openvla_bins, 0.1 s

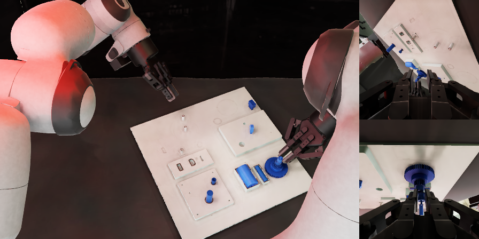R 281 92 1041, -64 67 38, 44 72 -54, 12. L -25 -73 1081, 56 81 14, 26 -34 91, 24. Camera 961, 0 -59 -81

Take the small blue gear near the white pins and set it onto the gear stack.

128 128 128 128 128 128 0 128 128 128 128 128 128 72
